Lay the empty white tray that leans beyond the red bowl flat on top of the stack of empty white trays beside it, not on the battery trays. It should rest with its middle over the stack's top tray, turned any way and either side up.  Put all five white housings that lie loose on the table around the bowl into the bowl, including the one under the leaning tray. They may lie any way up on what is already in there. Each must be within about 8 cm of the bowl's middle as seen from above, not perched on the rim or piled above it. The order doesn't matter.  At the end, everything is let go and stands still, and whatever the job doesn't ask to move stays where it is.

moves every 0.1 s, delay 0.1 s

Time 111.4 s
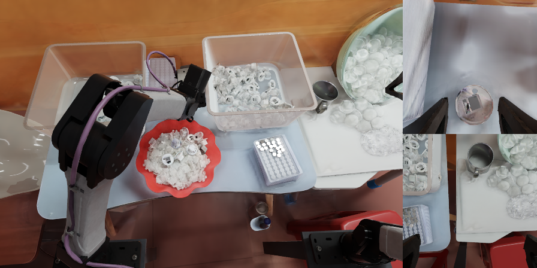C564 R604586319499588547600498506090 L493659368499573568599490512043

hold
L500502499
L500503500
L501504500
L501506500
L501504500
L501502500
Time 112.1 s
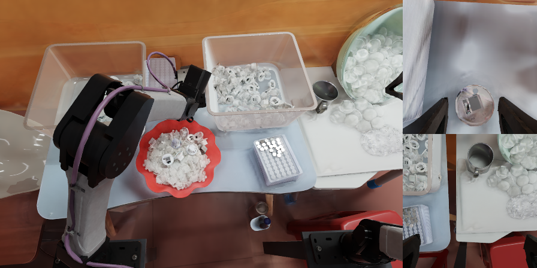C564 R604586319499588547600498506090 L493661368499573568599491512043

hold
hold
L501500500500500500495
L501500500500500500495
L501500500500500500492
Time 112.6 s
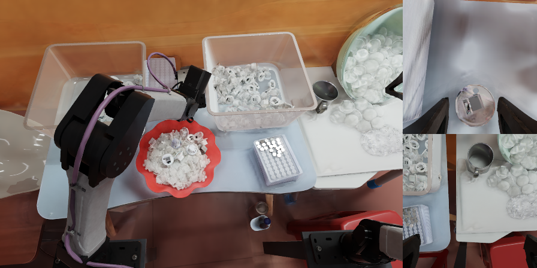C564 R604586319499588547600498506090 L493661368499573568599491512039

L501500500500500500492
L501501500500500500492
L500501500500500500492
L500501499499500500492
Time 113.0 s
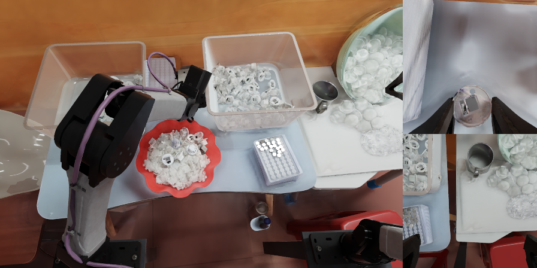C564 R604586319499588547600498506090 L493661368499573568599491512029

L500501499499500500492
L500501499499500500492
L499501499499500500495
L499502499499500500506
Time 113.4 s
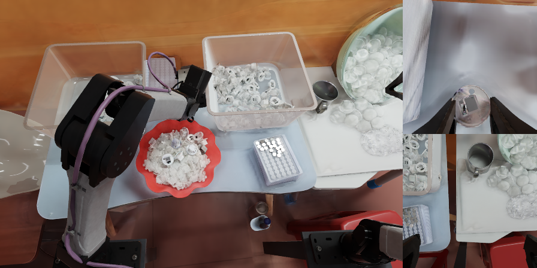C564 R604586319499588547600498506090 L493660368499573568599490512028

L499502499
L499502499
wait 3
L498498495
L497495491
L493491487498500501500
L488487482
L484482476496500502500
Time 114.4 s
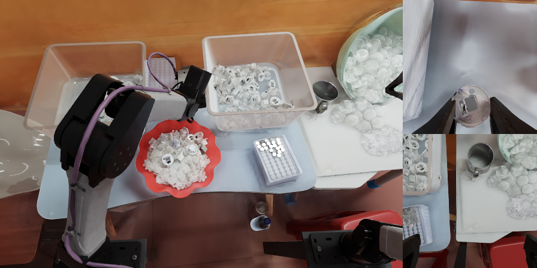C564 R604586319499588547600498506090 L492661366498574567599491512028

L482477474496500502500
L483465473497499502500
L484457472497498502500
L485451471498497501500
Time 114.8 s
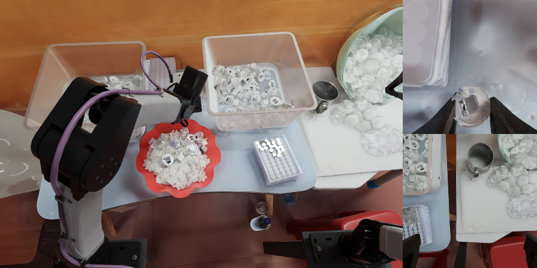C564 R604586319499588547600498506090 L488654359496577563599495513028

L486449469499495501500
L486459462500494501500
L489468455500494502500
L491481461500495502500
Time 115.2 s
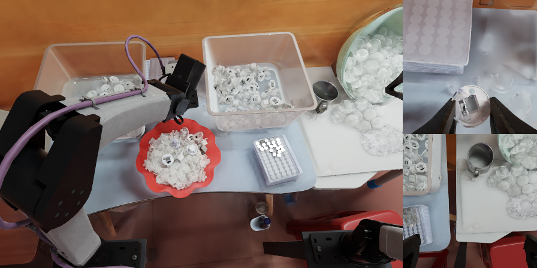C564 R604586319499588547600498506090 L486640350494577564599494516028

L491487460500494502500
L490489459500492501500
L489489457501492501500
L494489455501492501500
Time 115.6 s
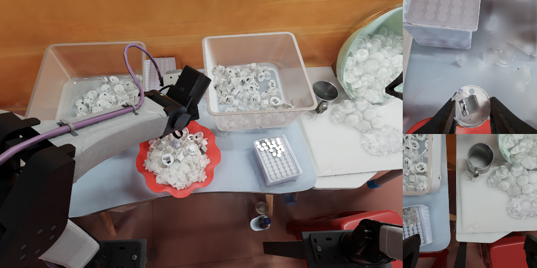C564 R604586319499588547600498506090 L486637338491578562598496519028

L495492455502492501500
L496497454501492501500
L499500453501492501500
L501500455501492500500
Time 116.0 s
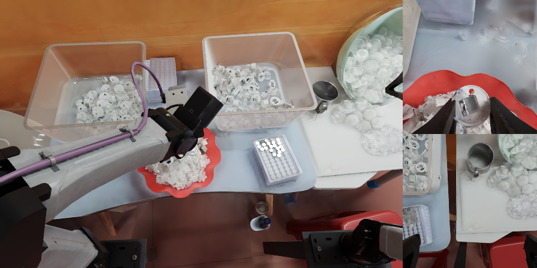C564 R604586319499588547600498506090 L489637325489578562597496522028

L503499459502493499500
L502504462502495499500
L500507468502496499500
L499509473502497500500
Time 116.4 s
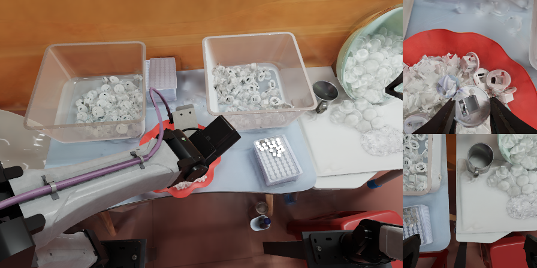C564 R604586319499588547600498506090 L494639312490578561597495523028

L497506479502497500500
L497506485502498501500
L495507488
L494508490501499502500
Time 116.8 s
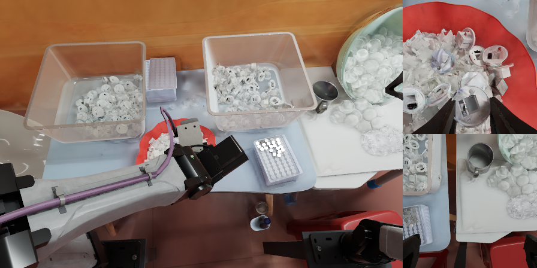C564 R604586319499588547600498506090 L497641307491578562597493522028

L494509492501500503500
L494509493501500503500
L494509494501501504500
L493509494500501504500
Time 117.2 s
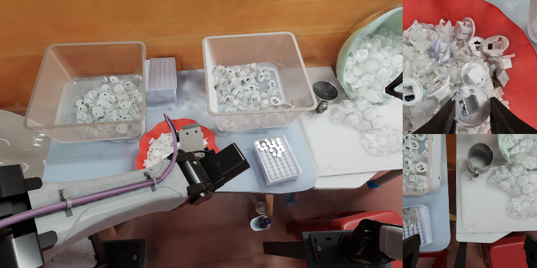C564 R604586319499588547600498506090 L497643305491579561598494521028

L491509494500501505500
L491507496501501504500
L492505496501501504500
L492503498501500503500
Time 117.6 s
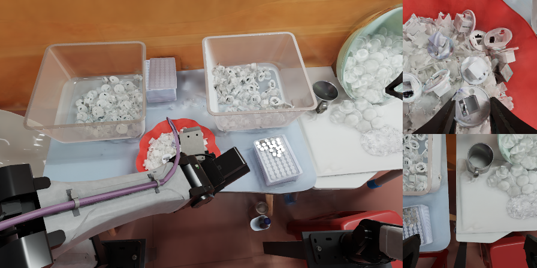C564 R604586319499588547600498506090 L497645304491579560598496520028

L493502498501500503500
L493502499501500503500
L493502499501500503500
L493502499
L494501499
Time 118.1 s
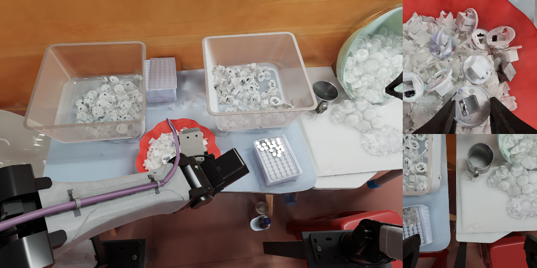C564 R604586319499588547600498506090 L496645304489579561598498520028

L497500499
hold
hold
hold
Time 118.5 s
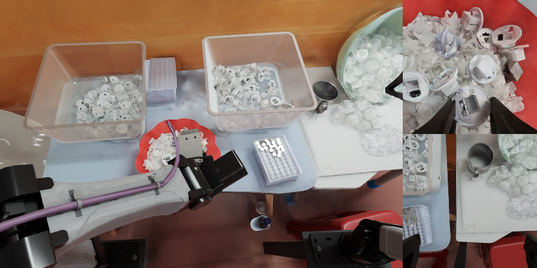C564 R604586319499588547600498506090 L495646303488578561598499520028

hold
L500498500500500499523
L500498500500500499523
L500495500500500499515
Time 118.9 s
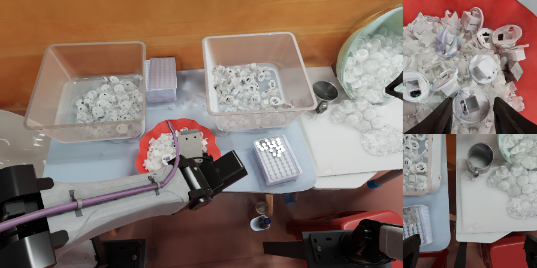C564 R604586319499588547600498506090 L495646303488578561598499520049

L500493500
L499484502
L498477503
L499479503
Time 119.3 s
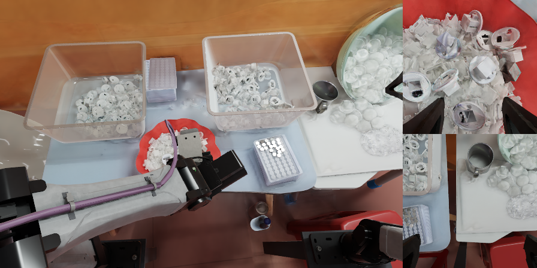C564 R604586319499588547600498506090 L494643303489578561598499519050

L502484503
L501492503
L500496502
L501495503
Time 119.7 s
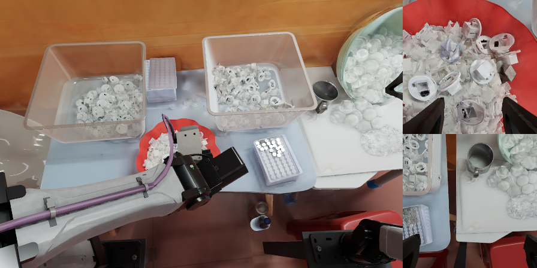C564 R604586319499588547600498506090 L494641303489578561598499519050

L502495503
L502496503
L502498502
hold
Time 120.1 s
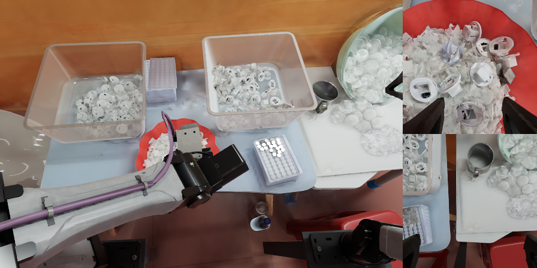C564 R604586319499588547600498506090 L495639304489578562598499520050

hold
hold
hold
L500500504497503502538
L498499509495506504538
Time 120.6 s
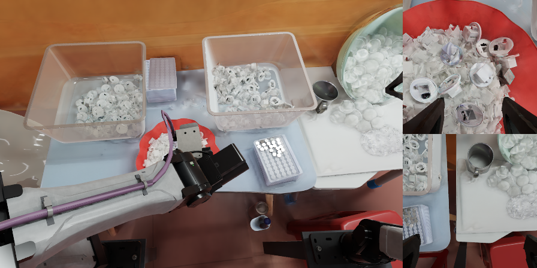C564 R604586319499588547600498506090 L495639304489578561598499519067

L497498514493509505521
L496500514491511506500
L492499521490510507500
L489498528490508506500
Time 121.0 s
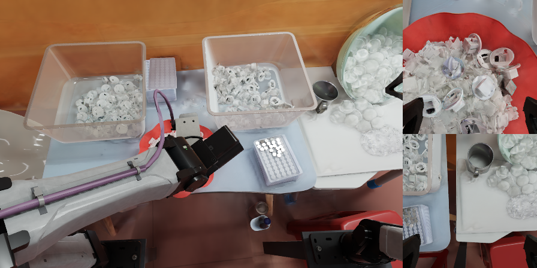C564 R604586319499588547600498506090 L493637310490582557599503513088

L491500525491506506500
L489502525491505506500
L488503526491504506500
L489504524492503505500
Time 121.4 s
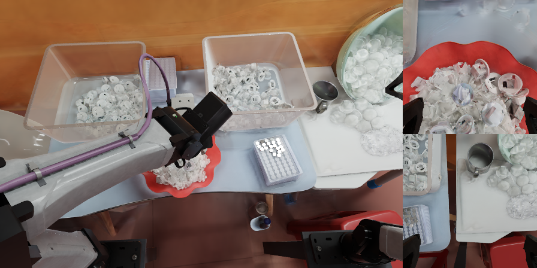C564 R604586319499588547600498506090 L489634321488585551599508511088

L486504529493499506500
L487506530493498507500
L489507526494498506500
L486511527495496507500
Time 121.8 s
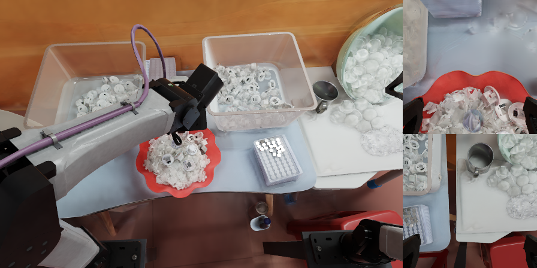C564 R604586319499588547600498506090 L484633332482586547598513515088

L485514526496494508500
L486518529497491510500
L484521529498489511500
L484523524498487512500
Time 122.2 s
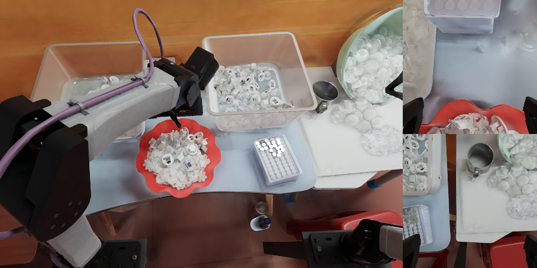C564 R604586319499588547600498506090 L481637342473587542596519521088

L484523520499486512500
L485522516499485512500
L485521513499484512500
L485520512499484512500
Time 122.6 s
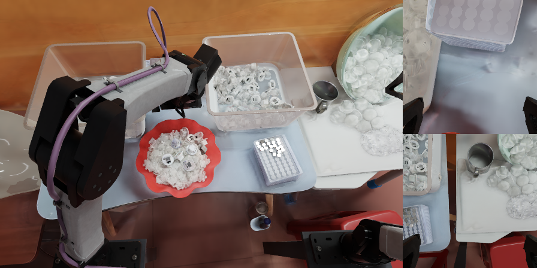C564 R604586319499588547600498506090 L479642349461584538591528532088

L485519511499483513500
L485518510499484512500
L486517508499485511500
L487513502498489509500
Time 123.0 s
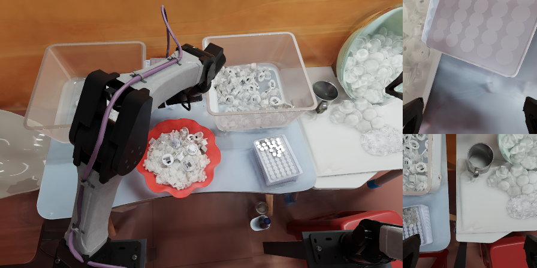C564 R604586319499588547600498506090 L478646355451581532583533544088

L489511501499492507500
L492510500499494506500
L495510503500496505500
L496512504500496504500
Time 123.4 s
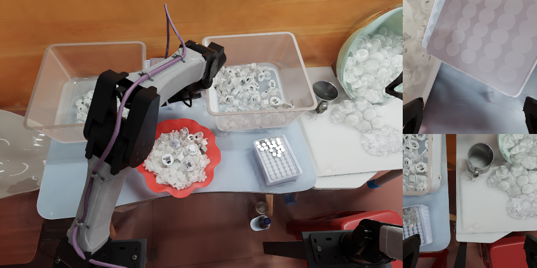C564 R604586319499588547600498506090 L477647357448580530580534549088

L495513503500497504500
L495513504500497504500
L496512504500497504500
L496511503499498504500
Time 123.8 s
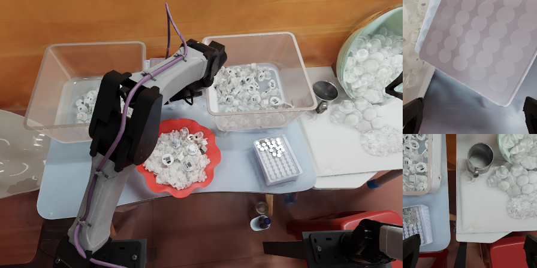C564 R604586319499588547600498506090 L478648360448580530580533550088

L495511499499498505500
L493511496498498505500
L493511496498498505500
L494511496498498505500
